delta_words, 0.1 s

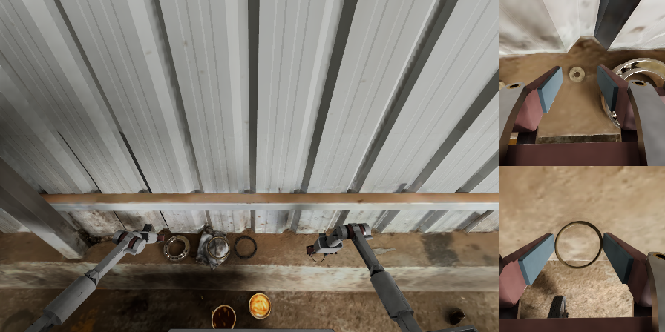R 290 999 450, 0 98 22, 100 0 1, 59. L -427 990 519, 0 89 45, 100 1 -2, 44. Base. Camera 1039, -1 71 70, 100 1 0

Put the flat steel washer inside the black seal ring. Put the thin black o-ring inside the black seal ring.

R right 0 close 4 L left 1 down 3 near 2 tipaway 0 open 1 B500500500
